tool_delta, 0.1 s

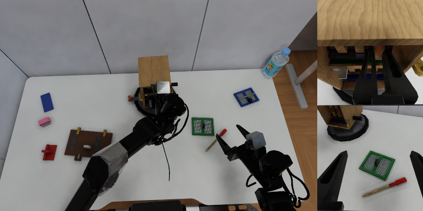R 236 701 224, -43 26 86, 90 10 42, 83. L 6 713 404, -7 35 93, 100 0 7, 12. Camera 879, -1 91 42, 100 1 0

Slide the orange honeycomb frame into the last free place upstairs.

R500500500500500500501 L501500507500500500488
